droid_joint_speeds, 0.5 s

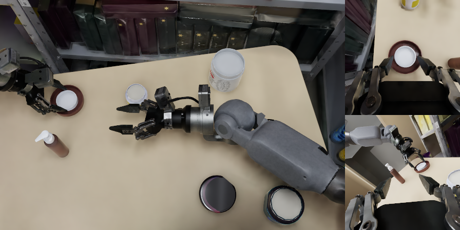R joints -17 70 -44 78 69 -12 -36, 389 266 102, -10 99 -11, 85 3 -52, 79. L joints 139 20 -75 -70 -50 -11 58, 453 439 23, 14 -50 -85, -96 -28 0, 68. Camera 97 78 928, 36 5 -93, 14 -99 0

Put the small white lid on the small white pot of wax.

[0.00, 0.00, 0.00, 0.00, 0.00, 0.00, 0.00, 0.12, 0.04, 0.03, 0.00, 0.01, -0.01, -0.01, -0.04, 0.23]
